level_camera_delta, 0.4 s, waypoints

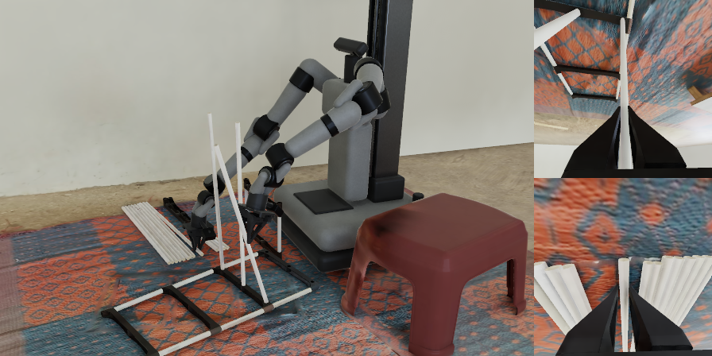R -259 953 1856, -9 99 -6, -85 -11 -52, 16. L -54 704 1425, -23 94 -26, 74 0 -67, 11. Camera 966, 0 34 94, 100 0 0

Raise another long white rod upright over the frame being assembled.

R500500500500500500501 L500503503500502499489
